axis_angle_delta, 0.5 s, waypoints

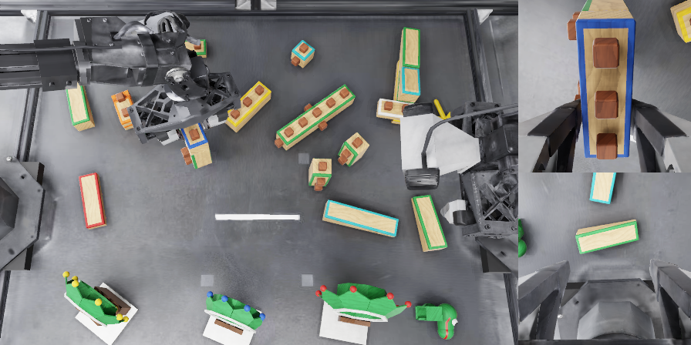R 0 -243 224, -1 11 -99, 100 -2 -1, 56. L 116 103 127, -3 3 -100, 39 -92 -4, 31. Camera -156 -1 806, 29 0 -96, 0 -100 0

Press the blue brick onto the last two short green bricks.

right position: 0.0 0.0 0.0; rotation: 0.52 0.45 -0.73 0.1; gripper: 5.7
left position: -7.0 -7.9 -1.3; rotation: 0.05 -0.06 1.00 50.0; gripper: 0.0
